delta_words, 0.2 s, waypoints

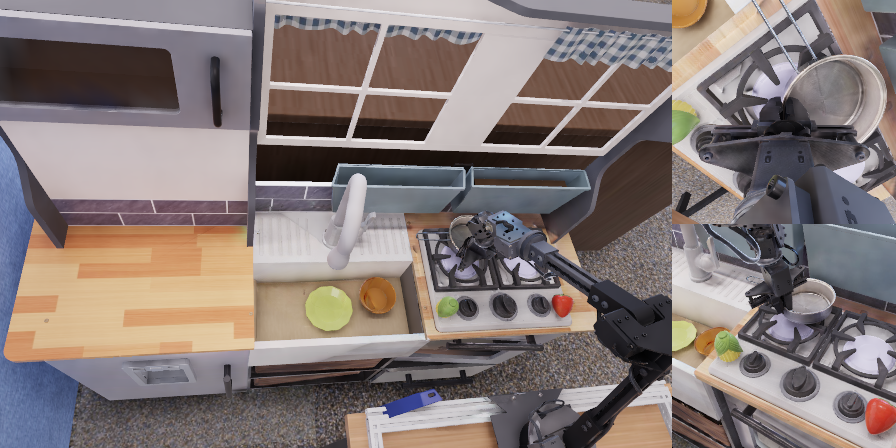R 394 765 386, 10 99 12, 47 -15 87, 7. Camera 814, 16 86 48, 98 -18 0

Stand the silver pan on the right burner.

R left 2 up 15 away 3 tipaway 2 tipleft 2 close 7
